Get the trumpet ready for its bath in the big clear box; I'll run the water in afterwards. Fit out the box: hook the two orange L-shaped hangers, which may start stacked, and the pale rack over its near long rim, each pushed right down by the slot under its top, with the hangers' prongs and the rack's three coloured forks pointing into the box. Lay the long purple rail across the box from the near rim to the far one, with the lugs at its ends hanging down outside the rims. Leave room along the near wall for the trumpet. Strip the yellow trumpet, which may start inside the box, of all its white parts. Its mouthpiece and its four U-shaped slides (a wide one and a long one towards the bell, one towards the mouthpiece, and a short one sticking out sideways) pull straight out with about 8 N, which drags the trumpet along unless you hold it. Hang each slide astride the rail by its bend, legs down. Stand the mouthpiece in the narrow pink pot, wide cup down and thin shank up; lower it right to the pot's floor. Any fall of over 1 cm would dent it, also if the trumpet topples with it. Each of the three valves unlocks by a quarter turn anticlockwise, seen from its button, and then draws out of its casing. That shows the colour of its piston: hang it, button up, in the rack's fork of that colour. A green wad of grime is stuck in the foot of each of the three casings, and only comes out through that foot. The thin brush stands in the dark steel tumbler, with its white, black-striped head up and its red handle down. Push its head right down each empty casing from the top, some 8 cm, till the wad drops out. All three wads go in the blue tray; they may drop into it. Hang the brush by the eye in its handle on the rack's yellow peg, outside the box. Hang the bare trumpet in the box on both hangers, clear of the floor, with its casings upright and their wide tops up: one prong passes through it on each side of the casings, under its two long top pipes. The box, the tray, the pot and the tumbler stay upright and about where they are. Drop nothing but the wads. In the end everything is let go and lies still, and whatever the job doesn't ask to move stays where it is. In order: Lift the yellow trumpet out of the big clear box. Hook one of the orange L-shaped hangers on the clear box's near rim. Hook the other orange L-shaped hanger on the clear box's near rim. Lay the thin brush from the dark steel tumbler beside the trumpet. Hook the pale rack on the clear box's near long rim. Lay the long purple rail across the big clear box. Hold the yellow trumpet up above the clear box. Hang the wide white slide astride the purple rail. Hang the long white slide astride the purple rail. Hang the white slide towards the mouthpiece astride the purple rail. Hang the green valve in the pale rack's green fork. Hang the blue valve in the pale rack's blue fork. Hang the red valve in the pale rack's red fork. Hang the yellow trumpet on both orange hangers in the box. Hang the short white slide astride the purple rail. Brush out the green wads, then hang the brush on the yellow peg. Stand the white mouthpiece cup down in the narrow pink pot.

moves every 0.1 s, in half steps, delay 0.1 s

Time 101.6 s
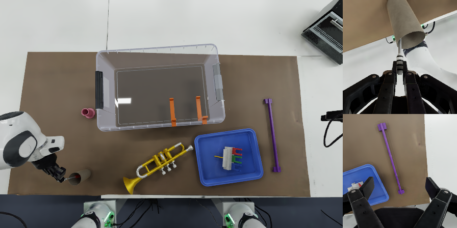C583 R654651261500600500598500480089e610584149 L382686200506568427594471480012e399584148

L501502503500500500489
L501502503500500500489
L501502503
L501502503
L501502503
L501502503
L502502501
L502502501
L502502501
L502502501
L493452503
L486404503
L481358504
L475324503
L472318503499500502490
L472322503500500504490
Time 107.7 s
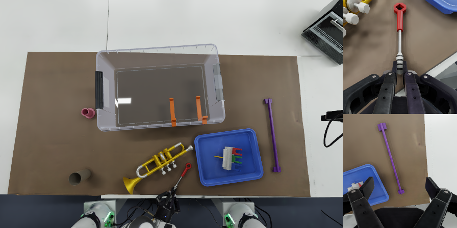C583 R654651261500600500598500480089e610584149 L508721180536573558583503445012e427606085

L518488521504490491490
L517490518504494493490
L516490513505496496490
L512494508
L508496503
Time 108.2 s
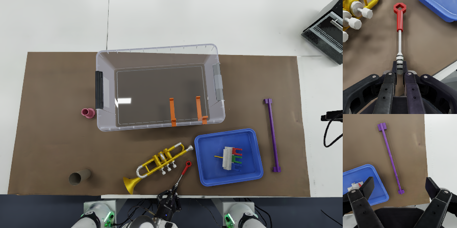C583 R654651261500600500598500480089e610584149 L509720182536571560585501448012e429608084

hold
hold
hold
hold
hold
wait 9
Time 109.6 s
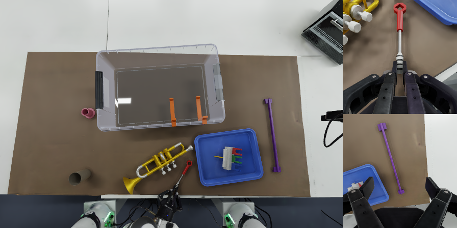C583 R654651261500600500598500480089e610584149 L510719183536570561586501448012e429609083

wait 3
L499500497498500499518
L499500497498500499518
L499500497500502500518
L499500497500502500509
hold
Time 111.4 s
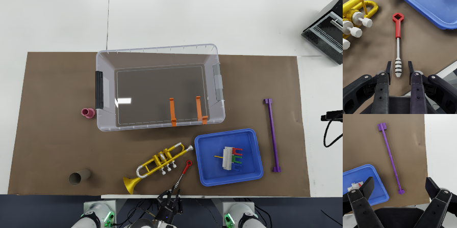C583 R654651261500600500598500480089e610584149 L510712181539568562585500447029e422605086

L496450447484502506500
L525478440473504509500
L541498448470504509500
L563502457466504509500e504424660
L580496464461506508500
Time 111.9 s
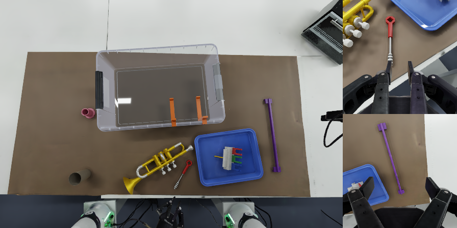C583 R654651261500600500598500480089e610584149 L512704172539574555584497445029e405593098

L585492467462506507500
L593488477459506505500
L598486485456504502500
L586484491464504501500
L586482503465504499500
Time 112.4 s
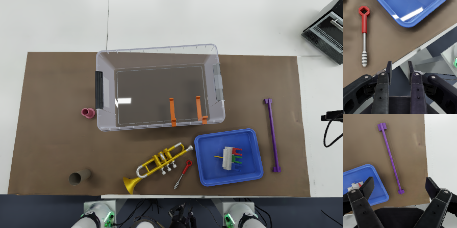C583 R654651261500600500598500480089e610584149 L526701167540585534581484444029e408584122

L589476510463502498500
L592470524464500496500
L593466534464500493500
L592468545465500492500
L591470554463500491500
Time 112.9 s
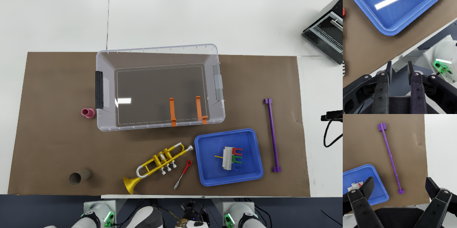C583 R654651261500600500598500480089e610584149 L539698171543589513580469449029e414584136

L576474544469500492500
L575476553470498490500
L574478559469496489500
L573476571467496488500
L572482584467496488500
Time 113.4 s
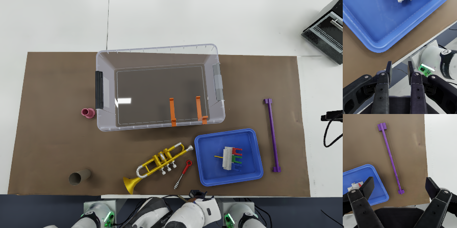C583 R654651261500600500598500480089e610584149 L549696181548588496579455457029e422587145

L569486592466494486500
L569490597466494486500
L557490570474496488500
L553494570475496487500
L552496571474494485500
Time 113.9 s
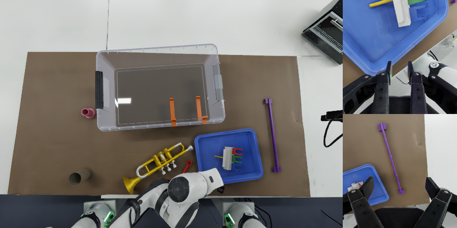C583 R654651261500600500598500480089e610584149 L557699197554582482577443471029e430593159

L549496575472494484500
L543492566475496487500
L540494559478496486500
L540494549480496487500
L537492543483496486500
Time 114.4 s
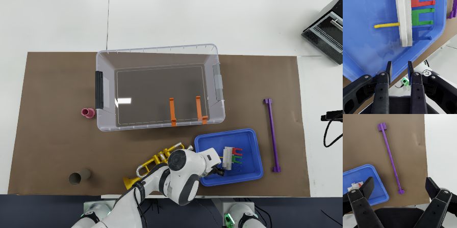C583 R654651261500600500598500480089e610584149 L560703208559577474575437481029e434598168

L533488538484498487500
L529484533486498489500
L527480529488500490500
L524478525489500491500
L523478524491500492500
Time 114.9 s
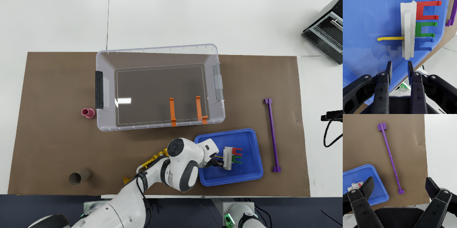C583 R654651261500600500598500480089e610584149 L562706213562573470573433487029e436603175

L523478524491498492500
L523478524491498492500
L521476519491500492500
L519472515494500491500
L520470510495500492500
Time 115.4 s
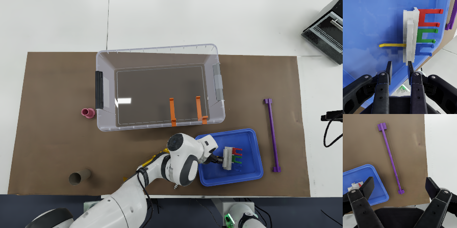C583 R654651261500600500598500480089e610584149 L563708216563571469572432490029e436605177

L516468508495500492500
L517468506495500492500
L516468508497502493500
L512474508496502495500
L507484507
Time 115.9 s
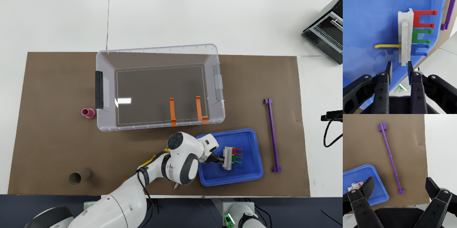C583 R654651261500600500598500480089e610584149 L564705217565569468571430491029e436605178

L503494502
hold
L499504497
L499504497
hold
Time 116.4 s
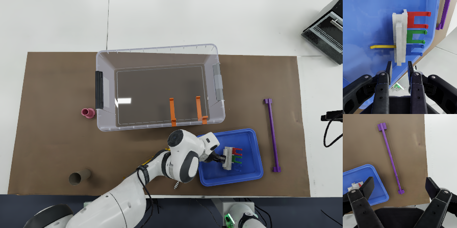C583 R654651261500600500598500480089e610584149 L565704217566568467570429492029e436606179

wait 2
L509514494
L520526487503500499500
L520526487
L528530490
L528530494
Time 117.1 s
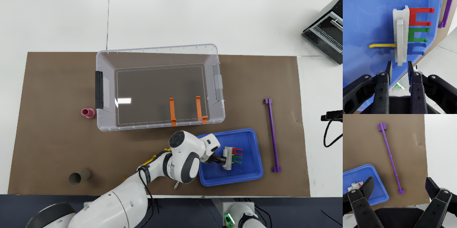C583 R654651261500600500598500480089e610584149 L567706215565568465570429492029e437607180

L528528497
L524522499
L522518500
L519516500
L519518500506498499500
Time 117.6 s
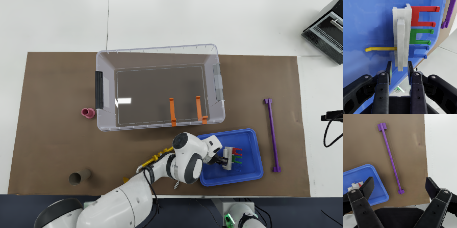C583 R654651261500600500598500480089e610584149 L570710213565567465569428492029e439610181

L520518499504498500500
L520520499504498500500
L519518500506498502500
L515514503506498502500
L509510504504498500500
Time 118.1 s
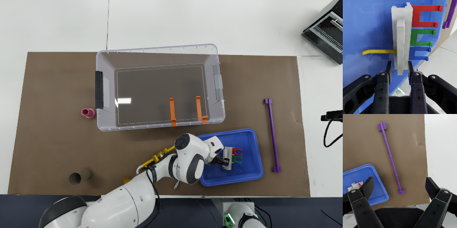C583 R654651261500600500598500480089e610584149 L572712212565567465569428492029e441611182

L507506504504496500500
L506506506504496500500
L506506506504496500500
L504506500
L503504499502498501471
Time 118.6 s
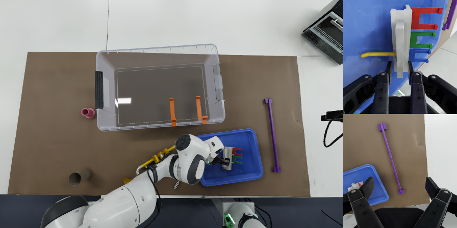C583 R654651261500600500598500480089e610584149 L573712213566568467569428491029e441612182

L501504498502500501471
L499502502500500500472
L498500503500500500487
L498500503500500500490
L498500503500500500490
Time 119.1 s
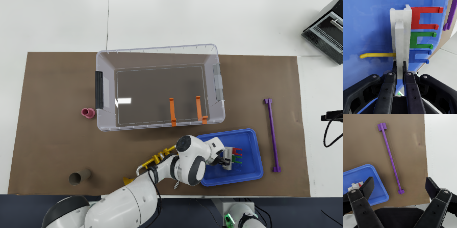C583 R654651261500600500598500480089e610584149 L573713213566568467569429491011e442612182

L498500503500500500490
hold
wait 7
R494520498486496500500 L498472499
R485538497472492503500 L498442499
R482554503465488503494 L491416506498496503490
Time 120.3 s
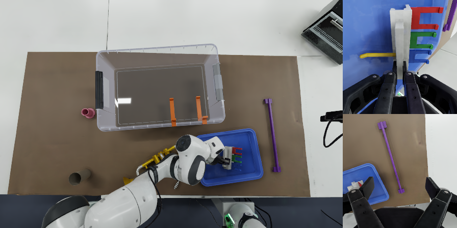C583 R653652260499600497598501480089e610584151 L573712214566568468569428491011e441612182

R484564514461486501494 L479394510496494507490
R491562518465486499494 L469390511495492508490
R496564517468486498481 L460390514493492510490
R499562513468484498482 L454394516492490512490
R499564509468484498482 L449398517491488513490
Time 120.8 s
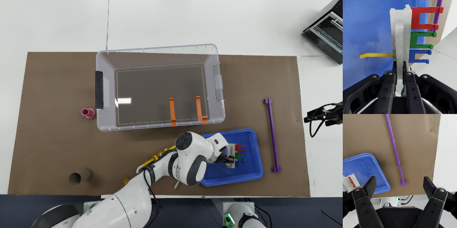C583 R648664261495597476599501485076e612589164 L572697218566569470571430495011e438607178

R505542508476488496500 L457424508493492510490
R503548509476488496483 L456424510493490510490
R503554507475486498483 L455422511492490512490
R498566503472484499483 L450414515493486515490
R502552504478486498500 L457426508493490510490
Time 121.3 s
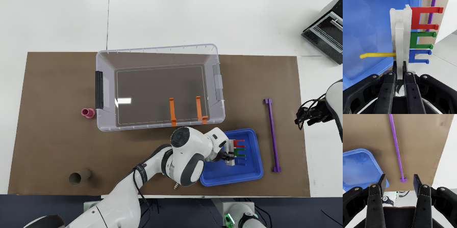C583 R646676261495592460599501489050e613595176 L567684223564571472574433501011e433601174

R502558504478486498486 L456422510493488510490
R502562501476486496486 L452420512492488512490
R501568498473486497486 L446414517491486513490
R504552500481488497500 L455428511492488512490
R503556499479488499500 L454426513492486512490
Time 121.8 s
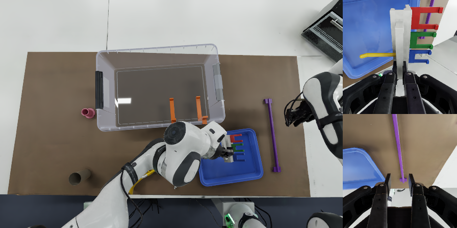C583 R643689260496585447600501494034e613602185 L560672228562574474577437509011e429597171

R503560495479486499500 L451424514492484512490
R502568489477486499500 L446416517491482513490
R504552493482486498500 L453430510492488512490
R504556491481486497500 L449428512492486512490
R503558488479486499500 L445428515491484513490
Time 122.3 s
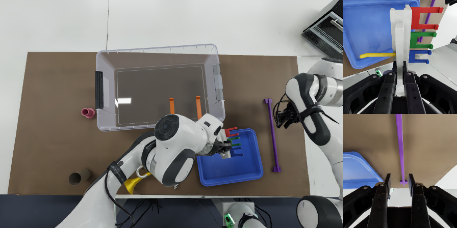C583 R641701258497578437600502497034e614609193 L553661234560576476580442518011e425594168

R501566484477486499500 L439422520490480515490
R505550489482488498500 L449436512492484512490
R509530497488490497500 L446434513492482512490
R512508503495490497500 L441436514491480513490
R513492506498492496500 L433430519490476515490
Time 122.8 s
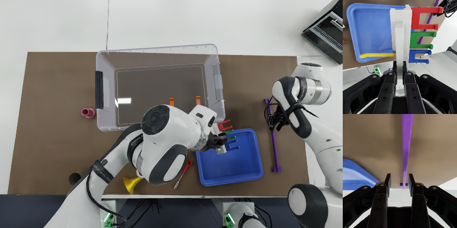C583 R640712255498571430600502500034e613616198 L545651239558579479581448528011e423593167

R513486506499492497500 L445440512494482513490
R512488503499492497500 L439440513494480513490
R509492501498494499500 L435442513491478513490
R506496499 L424438518490474515490
L439448510492480512490
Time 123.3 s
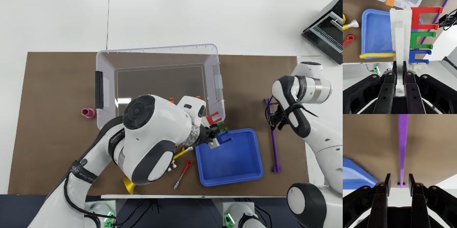C583 R641711256501571429600502503034e613616198 L535642245555582483580455540011e420591165

L433450512491476513490
L429454511490474515490
L419454515489470517490
L408454517487468516490
L403458518487464516490
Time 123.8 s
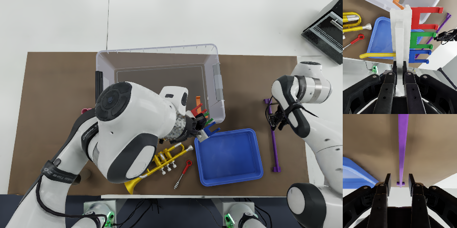C583 R641710256502570429600501504034e613616198 L523635251551585486576464554011e417590164

L409464513490466515490
L406474509490464515490
L406480506489464517490
L412488500489466514490
L407498497489464514490
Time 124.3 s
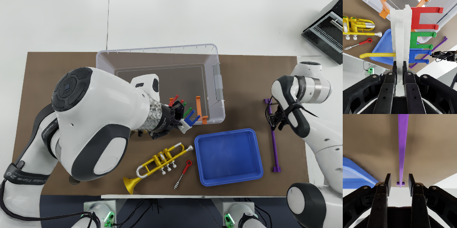C583 R641711256501570429600501504034e613616198 L508631258546589491565473571011e414589162

L402508497489462514490
L408512491489466514490
L404518486489464514490
L404524483490464515490
L408526481491464513490
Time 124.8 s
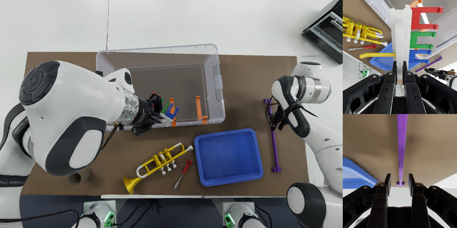C583 R641711255501570429600501503034e613616199 L492634262541591494551483584011e410587160

L409534479492464512490
L410540478492462512490
L410544480493462510490
L413550480493462510490
L414554478495462511490
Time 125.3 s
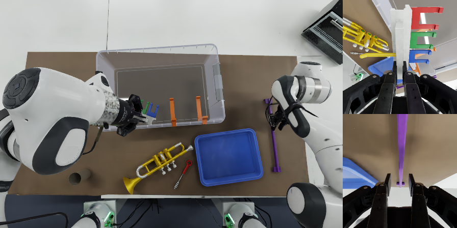C583 R641711256501570429600501504034e613616199 L477642263535593496533492594011e407585155

L415558476496462509490
L440540475497472508490
L441542474498472506490
L438546474499472509490
L434552474499470509490
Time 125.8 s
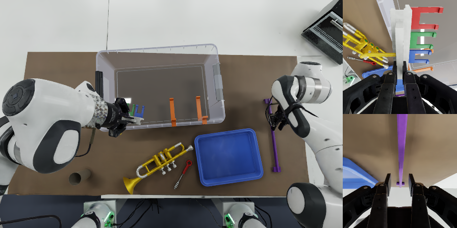C583 R641711256502570429600501504034e613616199 L465652263532595497517497599011e405584151

L445542474500474507490
L451536473500476504490
L457530475500480504490
L460526474501482506490
L465522477501482506490
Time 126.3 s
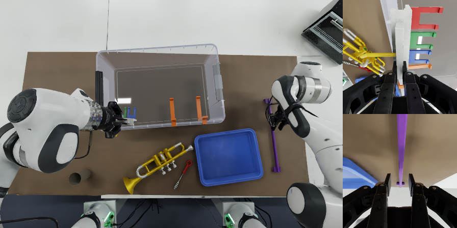C583 R641711256502570429600501504034e613616199 L456661262529596498505500600011e404584148

L469518478501484506490
L474512478502486504490
L475510479502488504490
L475508479502488504490
L475508479502488504490
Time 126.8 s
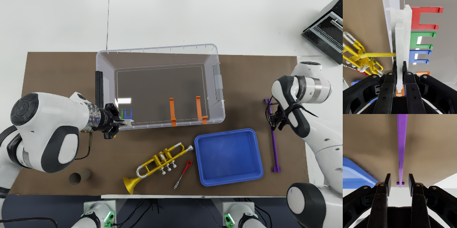C583 R641711256502570429600501504034e613616199 L453666262528596499499502600011e403584147

L475506479502488504490
L480502480502490504490
L484498480503492502490
L488494482505494503490
L489492484505494503490
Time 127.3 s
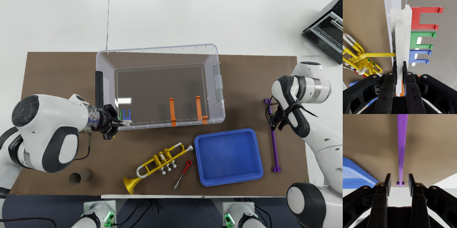C583 R641711256502570429600501504034e613616199 L451668261527596499496502600011e403584146

L490492482503494502490
L490492482503494502490
L490492482503494502490
L493494486
L495496492
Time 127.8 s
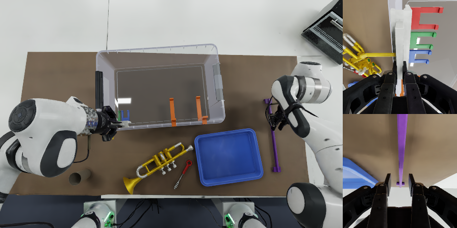C583 R641711256502570429600501504034e613616199 L450667260527596501494501600011e403583144

hold
L502502504
L503504507
L503504507
L503504507
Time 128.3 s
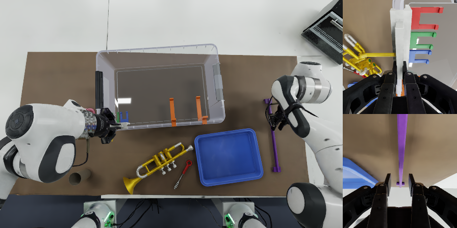C583 R641711256502570429600501504034e613616199 L449667258526596502493500600011e402583141

L503502507
L503502507
L503502507
L503502507
L503502507
L503500507
L503498507
L502498504
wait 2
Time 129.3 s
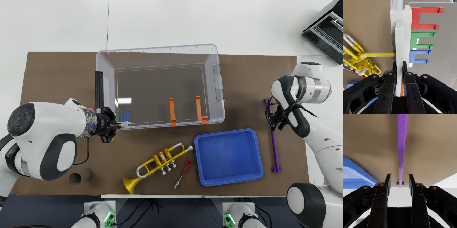C583 R641711256502570429600501504034e613616199 L449667259526596502493500600011e403583142

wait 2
L500504496
L500510496499502502490
L502512494
L500518493
L500520493
L498518492
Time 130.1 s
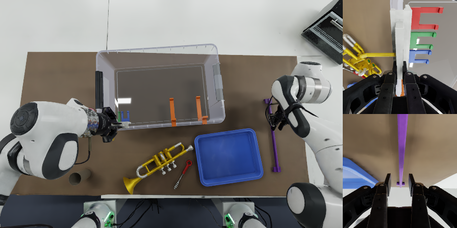C583 R641711256501570429600502503034e613616199 L450668259526597501493501600011e403583143

L497520493
L497522493
L497520493
L499522494
L499524494
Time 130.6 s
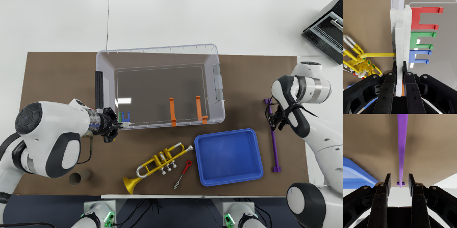C583 R641711256501570429600502503034e613616199 L450670259526597500493501600011e403583144

L499524494
L499524494
L499526494
L499524494
L499524494
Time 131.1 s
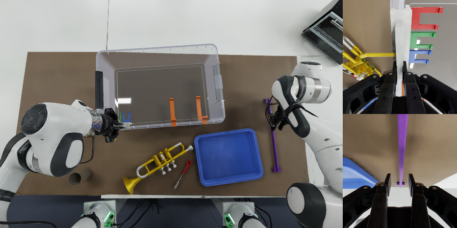C583 R641711256501570429600502503034e613616199 L450673259525597501493501600011e403583144

L499530494
L499534494
L499540494
L497546493
L497548493
L500500500500500500490
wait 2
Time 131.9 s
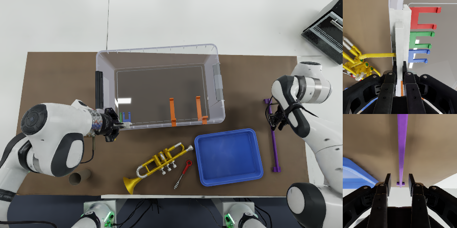C583 R641711256501570429600502503034e613616199 L450673259525597502493500600011e403583144

hold
L500490500502500501490
L500480500503502502490
L498470499
L498464496504502500490
L497472491
L496480488
L494486484
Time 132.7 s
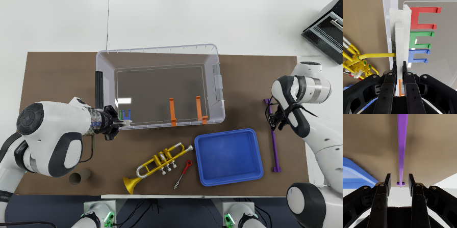C583 R641711256501570429600502503034e613616199 L451670262525597504494498600011e403583144

L493490481
L493490481
L493490481
L494490484
L494492487
